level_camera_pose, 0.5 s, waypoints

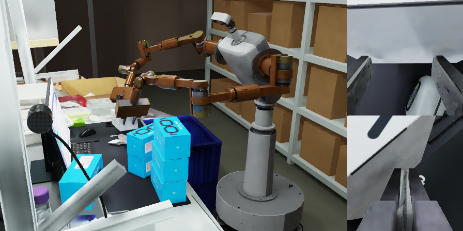R -308 662 1891, -24 65 -72, -92 9 39, 0. L -227 649 1680, -25 86 45, 92 6 39, 39. Camera 1279, 0 34 94, 100 0 0
R423666723476565428408509539000 L443662670475586545592506539039

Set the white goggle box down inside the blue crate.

R429665728477563426408510537000 L448659676475585546592506538040
